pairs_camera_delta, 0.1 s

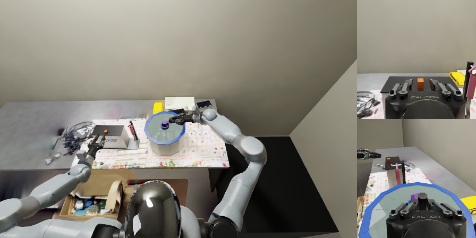R -58 7 1162, -85 7 52, 31 -74 60, 20. L -519 110 1118, 5 -63 78, 100 2 -4, 39. Camera 1164, -2 -64 -77

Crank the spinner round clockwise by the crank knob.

R: position x=-26 y=+29 z=-24 rotation rx=+0.0 ry=-0.2 rz=-0.3 grip=-20 | L: position x=+0 y=+0 z=+0 rotation rx=+0.0 ry=-0.1 rz=+0.0 grip=+1
